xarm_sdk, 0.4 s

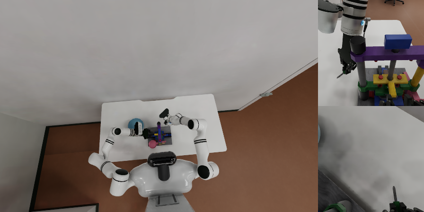R 419 -79 77, 21 19 -96, 66 -75 0, 10. L 293 73 174, -1 -72 -69, -100 1 1, 25. Camera 74 11 1396, 36 -2 -93, -10 -100 -1
right.set_servo_cartesian([419.4, -79.5, 76.8, -179.9, -16.5, 41.2])
right.set_gripper_position(146)
left.set_servo_cartesian([292.5, 73.3, 174.3, 179.5, -46.3, -90.4])
left.set_gripper_position(370)

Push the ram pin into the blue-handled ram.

right.set_servo_cartesian([391.6, -84.8, 91.7, -179.2, -17.1, 57.0])
right.set_gripper_position(0)
left.set_servo_cartesian([292.7, 73.3, 174.2, 179.5, -46.3, -90.4])
left.set_gripper_position(384)
